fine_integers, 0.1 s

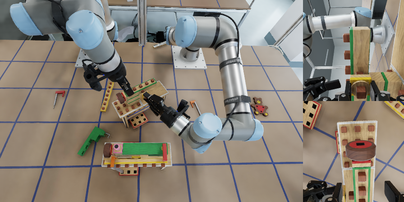R 517 -51 306, -13 22 -97, -86 -50 0, 65. L 530 30 256, -70 -71 0, 0 0 -100, 30. Camera 869 24 809, -50 5 -87, 2 100 4
51681,-5054,30626,-25991,14947,3325,6550,52976,2984,25648,-7252,-17695,17605,3045

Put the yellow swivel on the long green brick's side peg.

51469,-4680,29281,-25989,14948,3323,6572,52976,2984,25647,-7241,-17691,17610,0
